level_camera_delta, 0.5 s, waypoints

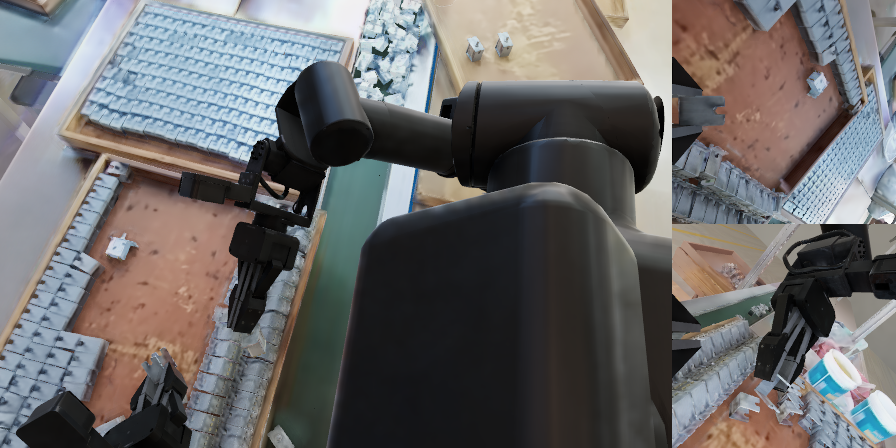R -121 618 148, -28 35 -90, -63 64 44, 6. L -220 641 74, -12 64 76, 86 -31 40, 21. Camera 830, 0 91 42, 100 0 0

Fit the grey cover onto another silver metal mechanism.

R400469525504501499494 L500500500500500500479
